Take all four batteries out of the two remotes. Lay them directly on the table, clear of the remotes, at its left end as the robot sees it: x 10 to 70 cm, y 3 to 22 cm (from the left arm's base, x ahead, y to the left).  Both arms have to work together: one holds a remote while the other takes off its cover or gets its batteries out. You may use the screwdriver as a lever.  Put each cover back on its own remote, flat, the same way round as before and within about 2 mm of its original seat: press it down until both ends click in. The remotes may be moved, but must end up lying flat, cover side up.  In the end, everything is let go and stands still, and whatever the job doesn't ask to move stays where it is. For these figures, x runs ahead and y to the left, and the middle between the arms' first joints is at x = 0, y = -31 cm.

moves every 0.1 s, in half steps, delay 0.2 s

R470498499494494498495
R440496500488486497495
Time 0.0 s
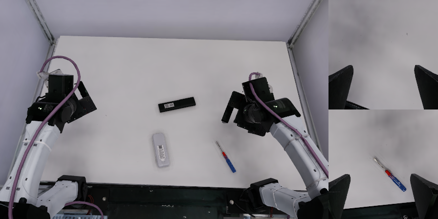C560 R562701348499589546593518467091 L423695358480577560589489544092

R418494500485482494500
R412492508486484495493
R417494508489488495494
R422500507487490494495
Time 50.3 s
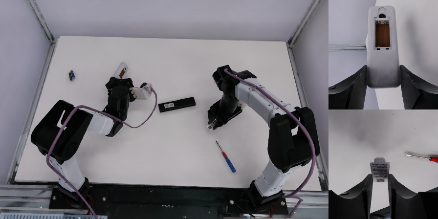C560 R546721357499600502558503418024 L453714403502528596532591473046

L596478466507522454490
L598476463504522452490
L587478465503520456490
L591478458502522455490
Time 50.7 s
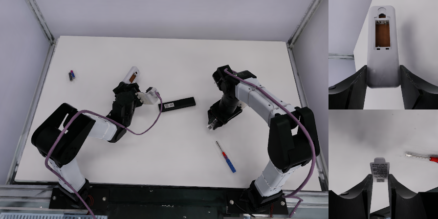C560 R546721357499600502558503418024 L463715397514527595543585470046

L592478454500522454490
L583480457499520458490
L590478450497522454490
L589476447496522453490
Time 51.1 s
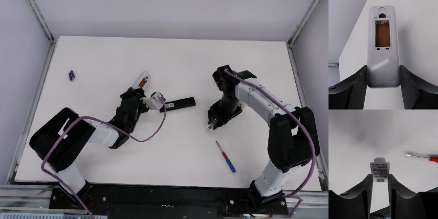C560 R546721357499600502558503418024 L473715390526526593553577464046

L579478452495520458490
L584478444493522457490
L585480439489522456490
L576482443489520459490
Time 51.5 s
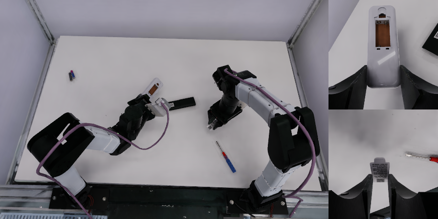C560 R546721357499600502558503418024 L482715383538525589561566456046

L580482436488524458490
L575486433485524458490
L569488438486520464490
L573484429483524462490
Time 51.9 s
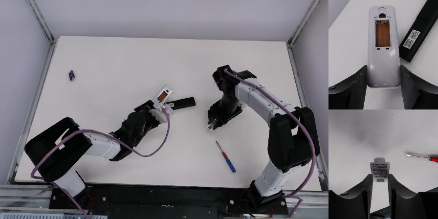C560 R546721357499600502558503418024 L490715375548524584566554447046

L574480424482524459490
L565482430483522464490
L565486423480522465490
L564486420477522463490
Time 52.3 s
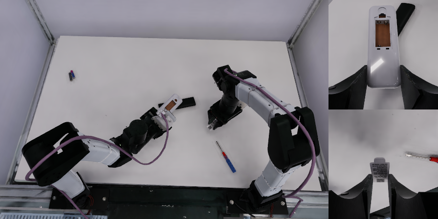C560 R546721357499600502558503418024 L498716365559524577566540437046

L556488425479520466490
L554496421477522467490
L554504418474522468490
L550506420474522470490
